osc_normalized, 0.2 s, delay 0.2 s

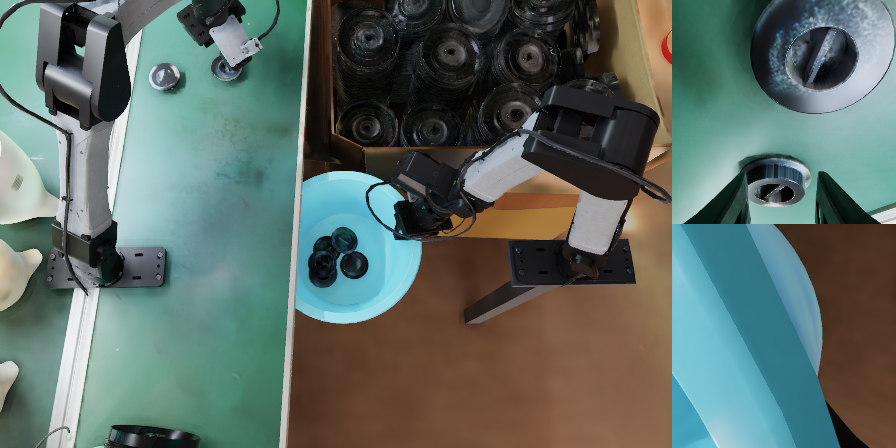R 80 -121 -84, -11 38 -92, 23 -89 -39, 17. L 433 228 54, 22 16 -96, -64 76 -2, 35. Camera -206 7 924, 29 0 -96, -1 -100 0

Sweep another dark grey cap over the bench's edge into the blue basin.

[0.000, 0.000, 0.000, 0.000, 0.000, 0.000, 1.00, 0.004, -0.002, -0.001, 0.000, 0.000, 0.000, 0.31]
